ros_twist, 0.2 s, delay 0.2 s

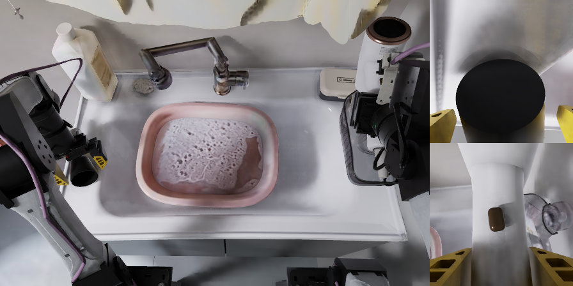R 301 -269 258, 73 -21 -65, -16 -98 13, 45. L 254 358 23, -43 -22 -88, 45 -89 0, 85. Camera -2 2 760, 41 4 -91, 1 -100 -4

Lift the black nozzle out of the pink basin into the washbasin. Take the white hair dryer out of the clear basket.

right_twist: {linear: {x: 0.000, y: 0.000, z: 0.000}, angular: {x: 0.00, y: 0.00, z: 0.00}}
right_gripper: {position: 0.000}
left_twist: {linear: {x: -0.002, y: -0.001, z: 0.040}, angular: {x: 0.52, y: -1.05, z: -0.01}}
left_gripper: {position: 0.086}
